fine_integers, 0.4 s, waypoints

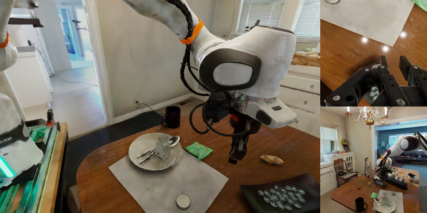R 618 -288 133, -1 6 -100, 74 68 4, 27. Camera 285 -527 485, 34 82 -46, 92 -39 -2
61838,-28761,13251,-12487,-28497,-818,2693

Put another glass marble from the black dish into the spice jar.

67992,-36093,9882,-14213,-27438,-869,2721
